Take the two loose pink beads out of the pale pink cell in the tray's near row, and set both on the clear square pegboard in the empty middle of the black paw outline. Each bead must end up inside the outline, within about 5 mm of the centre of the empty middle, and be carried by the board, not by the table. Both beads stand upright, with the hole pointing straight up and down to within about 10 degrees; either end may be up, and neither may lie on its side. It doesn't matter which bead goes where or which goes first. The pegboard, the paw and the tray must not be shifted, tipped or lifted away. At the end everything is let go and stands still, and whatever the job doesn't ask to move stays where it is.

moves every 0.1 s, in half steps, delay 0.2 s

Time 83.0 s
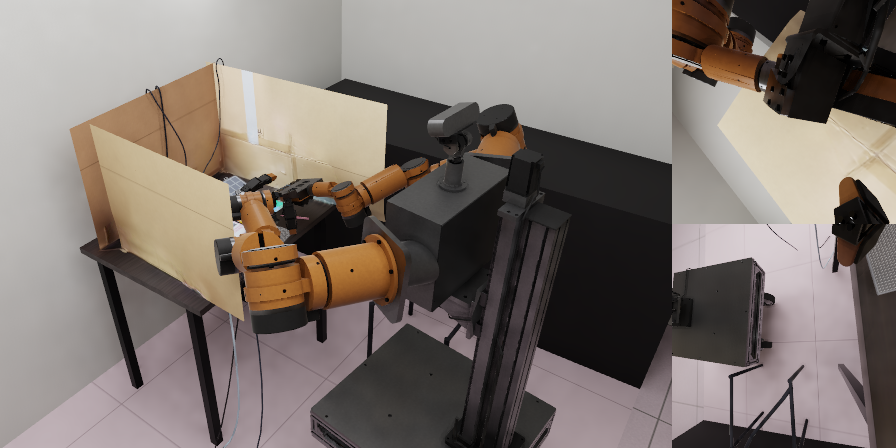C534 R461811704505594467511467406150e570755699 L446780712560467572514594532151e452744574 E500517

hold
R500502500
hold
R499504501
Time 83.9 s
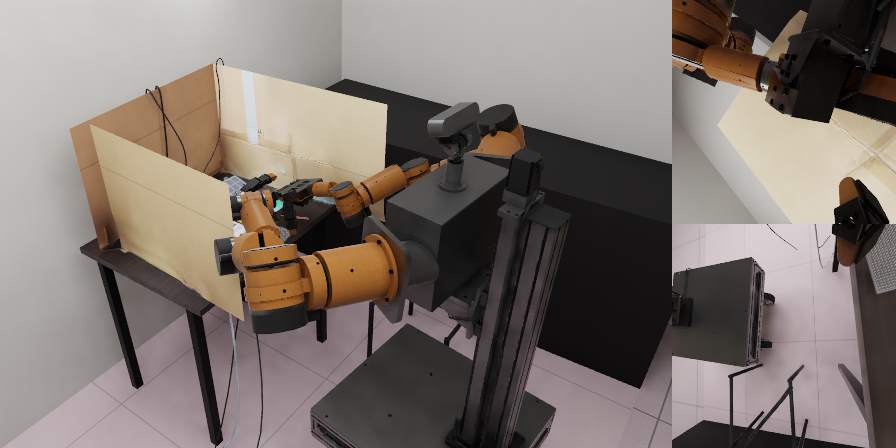C534 R461812705505594467511467406150e570755699 L446780712560467572514594532151e452744574 E500517

L499502501
L497502503
L498500504
hold
hold
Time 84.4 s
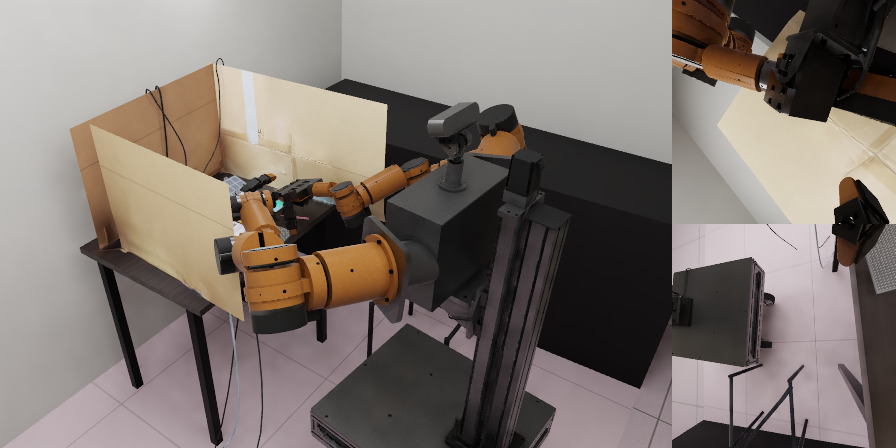C534 R461812705505594467511467406150e570755699 L446780713560467573514594532151e452743575 E500517

hold
hold
L503500503
L505500506
L503500503
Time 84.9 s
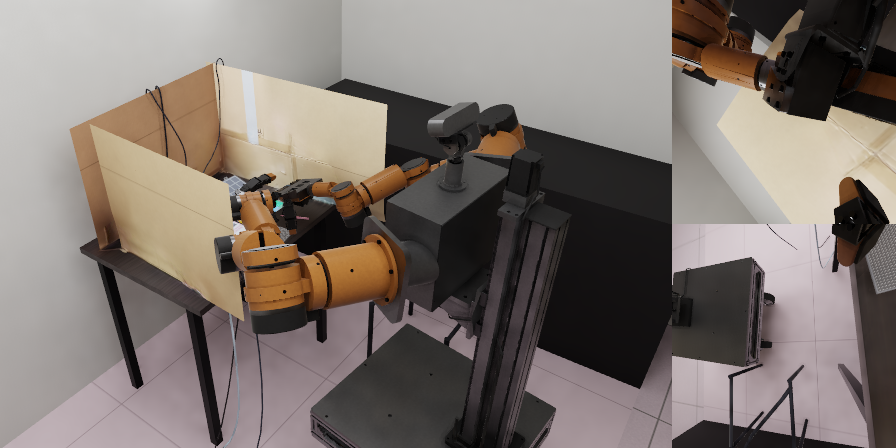C534 R461812705505594467511467406150e570755699 L446780713560467573514594532151e452742575 E500517

hold
hold
hold
hold
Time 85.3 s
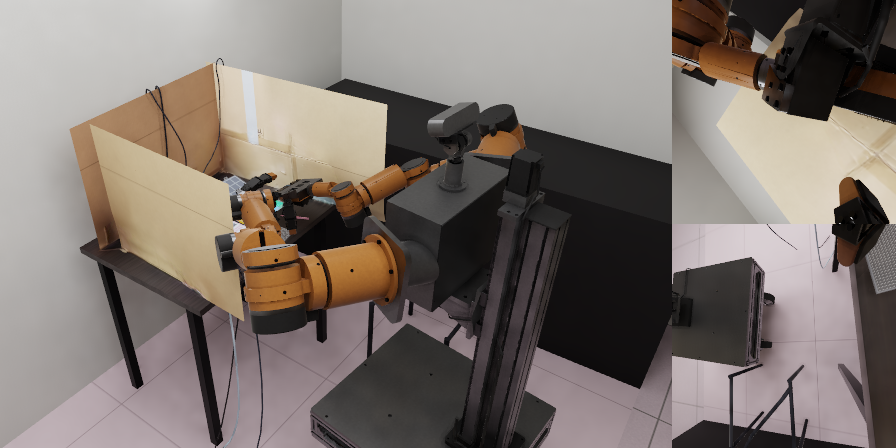C534 R461812705505594467511467406150e570755699 L446780714560467572514594532151e453741576 E500517

L497502497
hold
L501502499
L503500497
L503502497
hold
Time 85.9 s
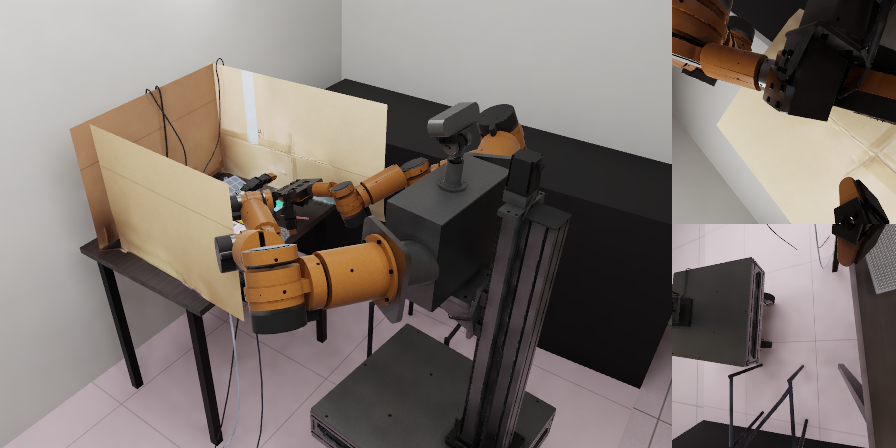C534 R461812705505594467511467406150e570755699 L446780713560466573514594532151e453742575 E500517

hold
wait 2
L503500503
L504500504
L503500503
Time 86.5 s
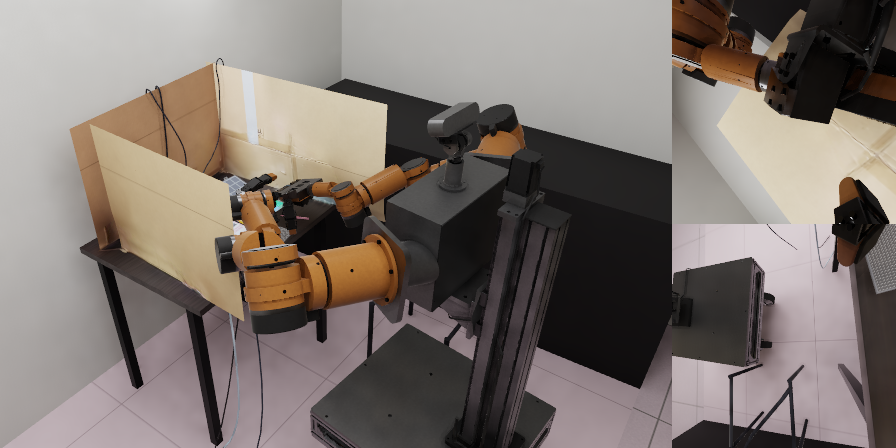C534 R461812705505594467511467406150e570755699 L446780713560467573514594532151e453743575 E500517

hold
hold
hold
L499500499
